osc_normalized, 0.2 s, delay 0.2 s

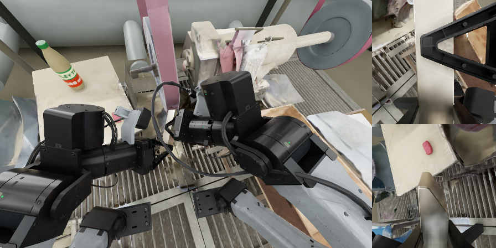R 207 -24 233, 45 58 -68, -6 -74 -67, 19. L 160 3 218, 22 -80 -55, -44 -59 68, 27. Camera 54 -2 564, 42 -16 -89, -18 -98 9

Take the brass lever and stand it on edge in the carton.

[-0.001, -0.001, -0.011, -0.001, 0.008, -0.007, 1.00, -0.001, 0.001, -0.013, 0.005, 0.017, 0.012, -0.07]
